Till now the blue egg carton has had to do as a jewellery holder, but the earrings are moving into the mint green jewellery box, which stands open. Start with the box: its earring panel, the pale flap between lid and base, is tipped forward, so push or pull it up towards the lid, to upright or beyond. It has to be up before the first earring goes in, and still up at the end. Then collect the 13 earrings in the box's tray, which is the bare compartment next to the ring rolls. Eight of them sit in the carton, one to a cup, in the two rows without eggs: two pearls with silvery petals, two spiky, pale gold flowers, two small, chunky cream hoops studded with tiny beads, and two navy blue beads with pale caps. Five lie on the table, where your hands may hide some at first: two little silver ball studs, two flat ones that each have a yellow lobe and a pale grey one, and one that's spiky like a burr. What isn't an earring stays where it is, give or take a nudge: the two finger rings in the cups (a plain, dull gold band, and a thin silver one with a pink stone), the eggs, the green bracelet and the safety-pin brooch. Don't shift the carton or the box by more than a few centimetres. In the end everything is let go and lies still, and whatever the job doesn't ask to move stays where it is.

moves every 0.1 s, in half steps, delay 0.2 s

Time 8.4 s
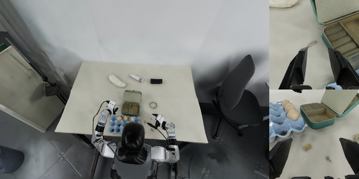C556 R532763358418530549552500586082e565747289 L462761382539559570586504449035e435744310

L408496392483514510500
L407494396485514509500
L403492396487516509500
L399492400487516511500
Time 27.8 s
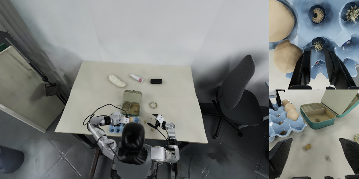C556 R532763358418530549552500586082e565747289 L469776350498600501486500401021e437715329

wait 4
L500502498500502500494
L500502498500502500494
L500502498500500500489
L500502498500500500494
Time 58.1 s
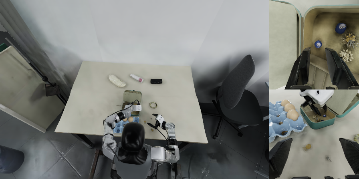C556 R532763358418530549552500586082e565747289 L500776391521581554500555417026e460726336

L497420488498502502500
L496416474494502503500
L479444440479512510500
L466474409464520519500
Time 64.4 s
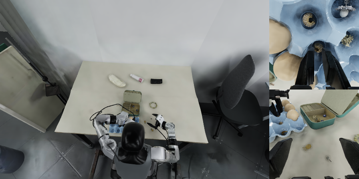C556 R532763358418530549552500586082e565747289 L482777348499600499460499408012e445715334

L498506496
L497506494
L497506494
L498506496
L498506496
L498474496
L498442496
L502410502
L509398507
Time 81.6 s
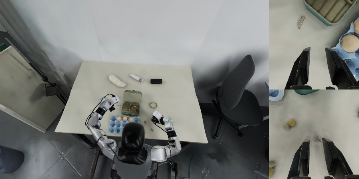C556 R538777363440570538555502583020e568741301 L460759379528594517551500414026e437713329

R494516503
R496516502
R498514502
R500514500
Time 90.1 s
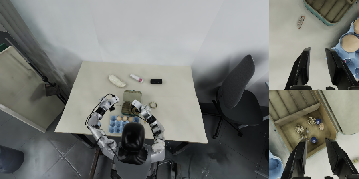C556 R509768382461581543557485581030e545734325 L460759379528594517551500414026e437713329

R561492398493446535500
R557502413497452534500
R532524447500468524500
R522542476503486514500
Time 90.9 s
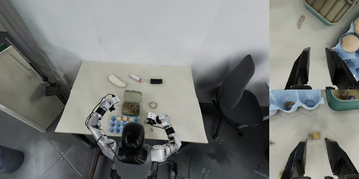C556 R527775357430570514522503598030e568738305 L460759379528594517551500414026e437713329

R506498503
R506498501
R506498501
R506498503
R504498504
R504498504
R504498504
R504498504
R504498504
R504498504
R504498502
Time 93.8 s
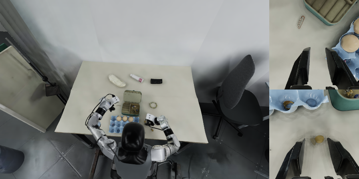C556 R524779357430570516523501597038e566740304 L460759379528594517551500414026e437713329

R500514496
R500500500500500500500
hold
hold
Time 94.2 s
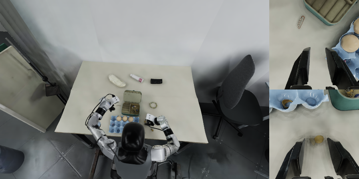C556 R524780357430569516523500597038e566741304 L460759379528594517551500414026e437713329

hold
R498502500500500500494
R494502501500500500494
R494502501500500500488
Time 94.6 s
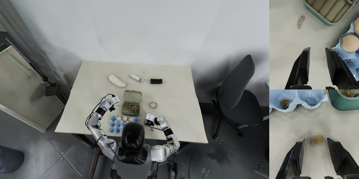C556 R524780357430569516523500597037e566741304 L460759379528594517551500414026e437713329

R494502499500498500488
R496502498500498500488
R496502498500498500488
R496502498500498500488
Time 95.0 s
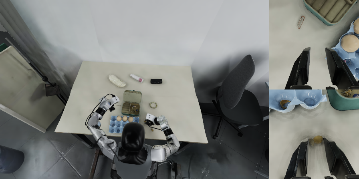C556 R524780358430569517524500597025e566741305 L460759379528594517551500414026e437713329

R496502498500498500494
R496502496500498500494
R496502496498498500494
R496502498498498500504
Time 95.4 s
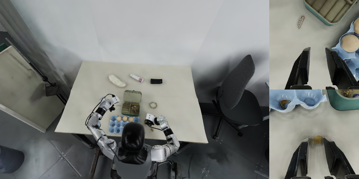C556 R524780358430569517524500597024e566741305 L460759379528594517551500414026e437713329

R496502498
R496502498
R496502498
R496502498
R496502498
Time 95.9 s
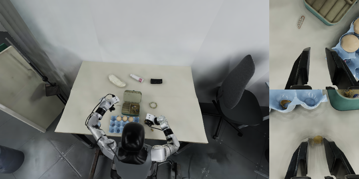C556 R524780358430569517523500597024e566741305 L460759379528594517551500414026e437713329

R496502498
R496502498
R496502498
R496502498
R496502498
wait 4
R500474498
R500446498
R493420513506502495500
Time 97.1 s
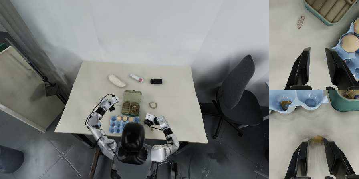C556 R523780357430570516523501597024e566740305 L460759379528594517551500414026e437713329

R485408529510504495500
R472436551518508480500
R468466567523514466500
R463492582528518455500
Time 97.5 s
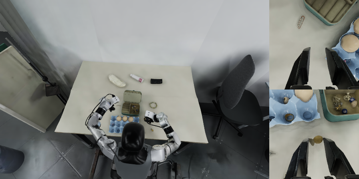C556 R522768360433572519524497597024e566737309 L460759379528594517551500414026e437713329

R465502587530520453500
R468506593530522451500
R472506597532524451500
R480516588528522455500
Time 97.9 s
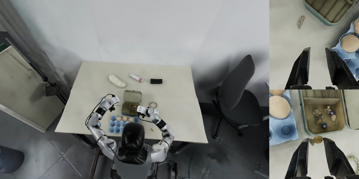C556 R513765374453581535528476593024e556733321 L460759379528594517551500414026e437713329

R487524579527520460500
R499540556518514474500
R505550540511506487500
R510542523506504495500
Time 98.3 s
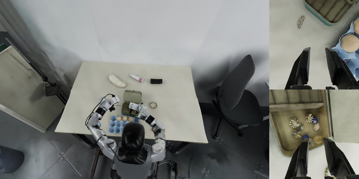C556 R506768387477583551528456585024e541730329 L460759379528594517551500414026e437713329

R501530514
R501510510
R502504504
hold
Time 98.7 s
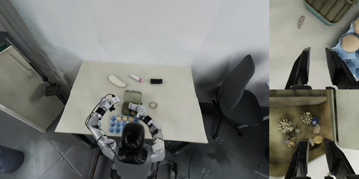C556 R507775390481582554529452583024e537732328 L460759379528594517551500414026e437713329

hold
hold
hold
hold
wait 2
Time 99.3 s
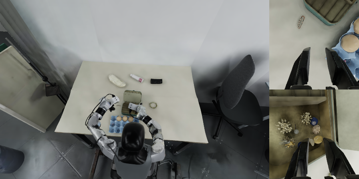C556 R507776391481582554529452583024e537732328 L460759379528594517551500414026e437713329

hold
R502502500500500500514
R500502500500500500508
hold
R497506494
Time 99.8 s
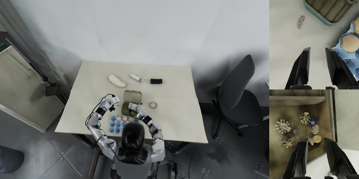C556 R507775391481581555529451582030e537732328 L460759379528594517551500414026e437713329

R498504496
R498504496
R498504496
R499474494
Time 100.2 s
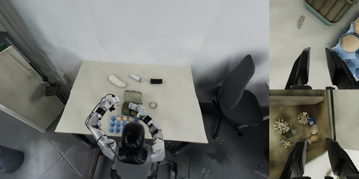C556 R507775391481581556529450582032e537732328 L460759379528594517551500414026e437713329

R501446490
R522434458495500514500
R534436431495500531500
R551456399492502547500
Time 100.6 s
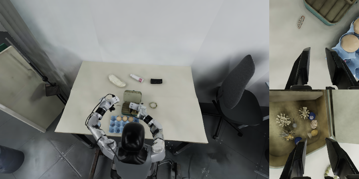C556 R510772389483583553530454583032e541732327 L460759379528594517551500414026e437713329

R548466385493502553500
R554466385495502555500
R553458391497502556500
R559458394499502556500
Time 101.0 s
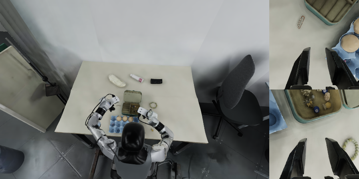C556 R523770370466582545544471585032e559738315 L460759379528594517551500414026e437713329

R563456396501502556500
R560472410504502548500
R556486425506502542500
R537514459510502525500
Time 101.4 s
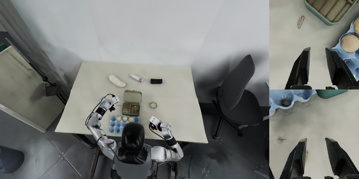C556 R535770347443572540554496584032e570742289 L460759379528594517551500414026e437713329

R523536482511500513500
R508528499508498503500
R504516500
hold
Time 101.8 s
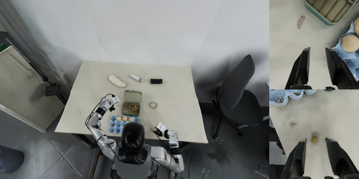C556 R541774339433561542556503583032e568743274 L460759379528594517551500414026e437713329

hold
hold
R496502500
R494508501
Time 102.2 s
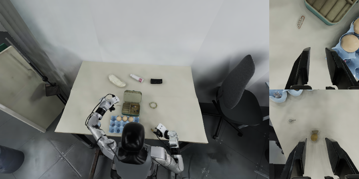C556 R541776339433562542555503583032e568744273 L460759379528594517551500414026e437713329

R492510501
R492512501
R490512501
R492510501
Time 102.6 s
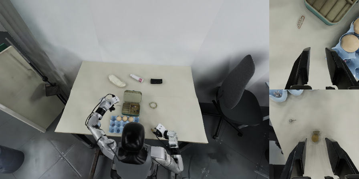C556 R540777339433562542555502584032e567744273 L460759379528594517551500414026e437713329

R492510503
R492510503
R492510503
R496510502
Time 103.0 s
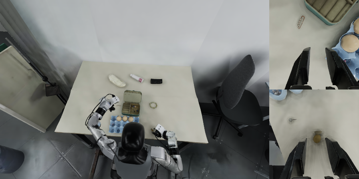C556 R539779339433562542555503584032e567745273 L460759379528594517551500414026e437713329

R498510502
R500510502
R500500500
R500500500500500500500
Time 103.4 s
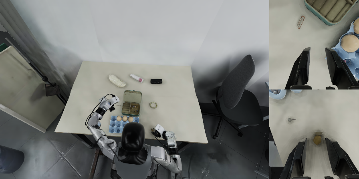C556 R538780339433561542554501584032e566745274 L460759379528594517551500414026e437713329

R500498498
hold
hold
R502498500500500500494
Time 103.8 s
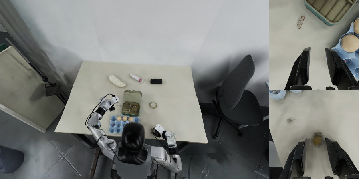C556 R538780340433561542554501584032e566746274 L460759379528594517551500414026e437713329

R502498500500500500494
R500500500500500500488
R500500500500500500488
R500500500500500500488
R500500500500500500490
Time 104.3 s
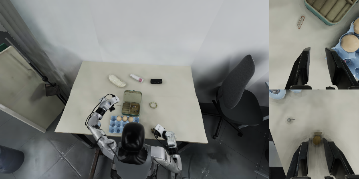C556 R538780339433561542554501584020e566746274 L460759379528594517551500414026e437713329

R500500500500500500492
R500500500500500500493
R500500500500500500495
R500500500500500500495
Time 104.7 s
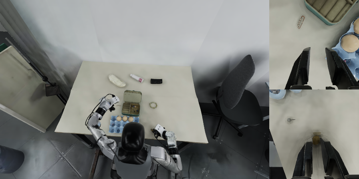C556 R538780339433561542554501584013e566746274 L460759379528594517551500414026e437713329

R500500500500500500504
hold
hold
hold
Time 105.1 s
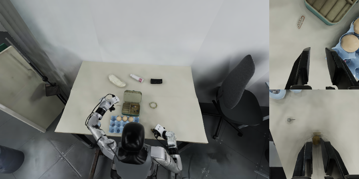C556 R538780339433561542554501584013e566745274 L460759379528594517551500414026e437713329

R500470500
R500442500
R485416517504498498500
R471412533503496494500
R443442565505492484500
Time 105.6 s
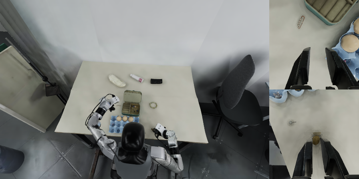C556 R539774340434562542554500584013e568744276 L460759379528594517551500414026e437713329

R425476587504490476500
R414506598501488470500
R418522599499490466500
R421526601499490464500
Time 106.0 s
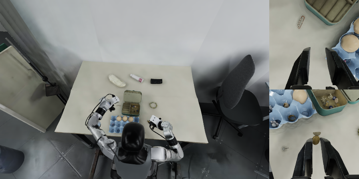C556 R528762354437565542547489588013e569741294 L460759379528594517551500414026e437713329

R423524605501490462500
R431528602503490464500
R436530600505490465500
R462546572504496476500
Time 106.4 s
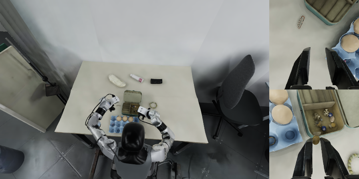C556 R512763372447576538536479591013e557737318 L460759379528594517551500414026e437713329

R482558546503500486500
R498548522504502496500
R495530514
R497508510
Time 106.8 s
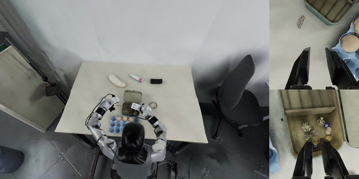C556 R505772382456582537531475592013e545733326 L460759379528594517551500414026e437713329

R496502504
hold
hold
R498500500500500498514
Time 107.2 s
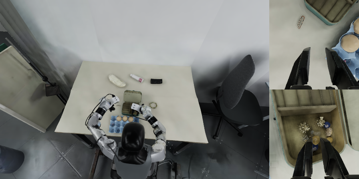C556 R505775384455581539531473591013e544734326 L460759379528594517551500414026e437713329

R498500500500500498508
hold
hold
R496498500
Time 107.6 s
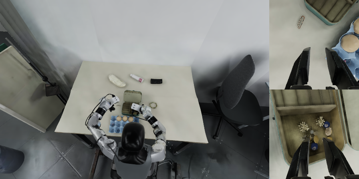C556 R505775384456581539531473591022e544734326 L460759379528594517551500414026e437713329

R496498500
hold
R500470496
R501440490
R520434448492482503500
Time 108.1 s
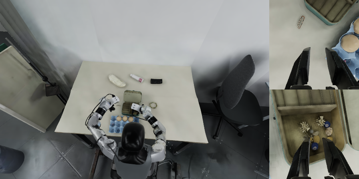C556 R505775383456581538531473591021e545734326 L460759379528594517551500414026e437713329

R530440409487466507500
R543462376481454510500
R536474358479448514500
R538478358479448514500
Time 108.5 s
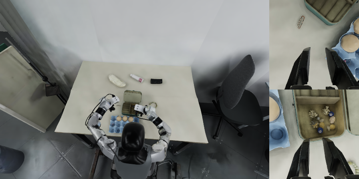C556 R513768373454584528523480595021e555732322 L460759379528594517551500414026e437713329

R540476358479448516500
R537488372483452514500
R536502386485456513500
R518524428495470510500
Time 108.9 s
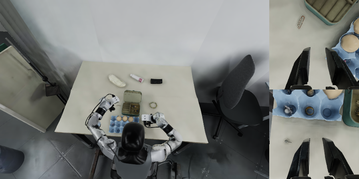C556 R523768348445584500496498600021e569731309 L460759379528594517551500414026e437713329

R509542463501484508500e511500469
R499530490505494506500e505498490
R502516500
hold
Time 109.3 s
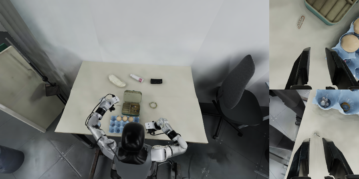C556 R526773335442581486480503598021e574731300 L460759379528594517551500414026e437713329

R498498502
R498496504
R498496504
R498496504
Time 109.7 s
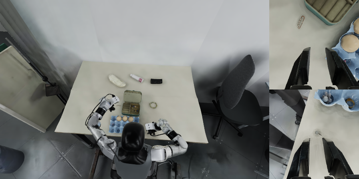C556 R527775335442581486480502598021e575731300 L460759379528594517551500414026e437713329

R498494504
R498494504
R498494502
R498496504
R498496504
R500496504
R500496504
R498496504
R498496502
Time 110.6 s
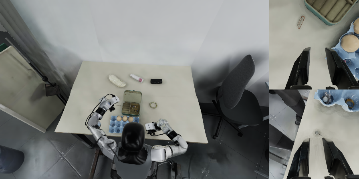C556 R527775335442580486480503598021e575731300 L460759379528594517551500414026e437713329

R500496502
R498496502
R498496502
R500496502
R500496502
R498494502
R498496502
R498496502
R498494502
R496500500
R492504501
R488506499
R488508497
R490510497
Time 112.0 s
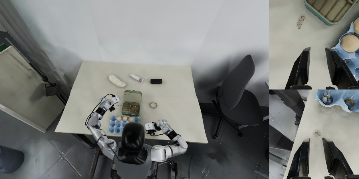C556 R526776335442580486480503598021e574731300 L460759379528594517552500414026e437713329

R490510497
R490510499
R490512499
R494510499
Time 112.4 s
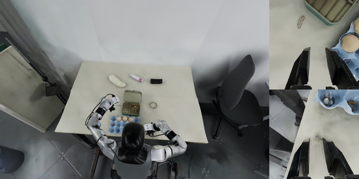C556 R524777334442580486480503598021e574732300 L460759379528594517551500414026e437713329

R498510500
R500510502
R500510502
R500510502
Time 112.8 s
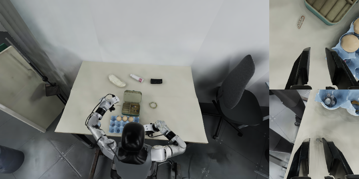C556 R523779334442580486480503598021e573733300 L460759379528594517552500414026e437713329

R500500500
hold
R502498500
hold
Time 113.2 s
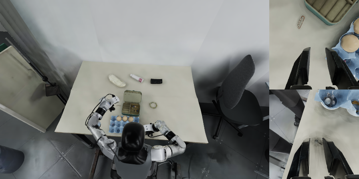C556 R523780334441580486479502598021e573734300 L460759379528594517552500414026e437713329

hold
R504498502500500500494
R504498502500500500494
R504498502500500500490
